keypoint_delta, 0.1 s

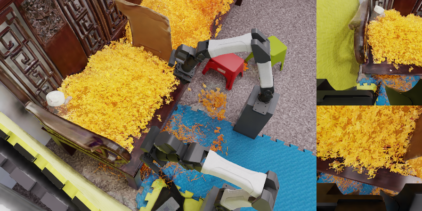R 143 1182 850, -39 92 10, 23 -1 97, 53. L -23 1022 366, -67 66 33, 44 0 90, 73. Camera 1592, 0 86 50, 100 0 0

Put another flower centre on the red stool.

R489501489515506488508505498 L500500500500500500500500500
